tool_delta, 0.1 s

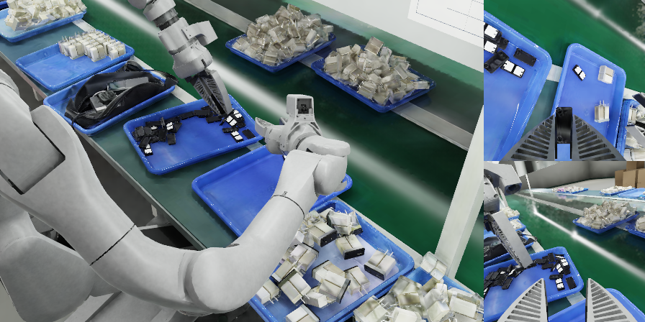R 59 739 1036, -26 37 89, 96 16 22, 51. L -52 757 1123, 50 83 -25, 66 -56 -51, 18. Camera 910, -1 64 77, 100 1 0

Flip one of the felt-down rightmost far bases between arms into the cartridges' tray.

R505482491504509503501 L489514486483494493495
